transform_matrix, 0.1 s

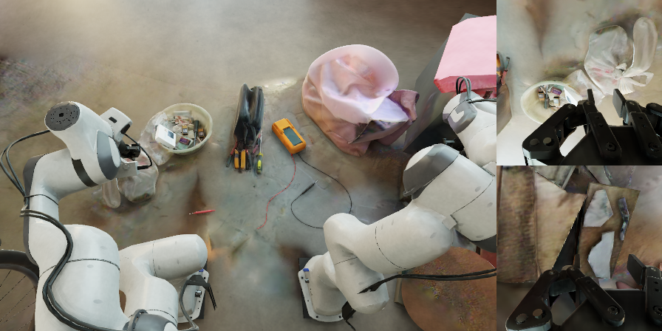R 373 -709 233, -2 -1 -100, 13 99 -1, 63. L 315 407 335, 26 3 -97, -15 99 0, 31. Camera -120 32 1117, 46 -1 -89, -1 -100 1
right matrix: -0.992 0.127 -0.017 0.373 0.127 0.992 -0.009 -0.709 0.016 -0.012 -1.000 0.233; gripper: 0.063
left matrix: -0.956 -0.145 0.255 0.315 -0.141 0.989 0.034 0.407 -0.258 -0.003 -0.966 0.335; gripper: 0.031

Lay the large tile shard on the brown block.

right matrix: -0.992 0.123 -0.005 0.376 0.123 0.992 0.001 -0.708 0.005 0.000 -1.000 0.231; gripper: 0.064
left matrix: -0.956 -0.146 0.255 0.315 -0.142 0.989 0.035 0.407 -0.258 -0.002 -0.966 0.335
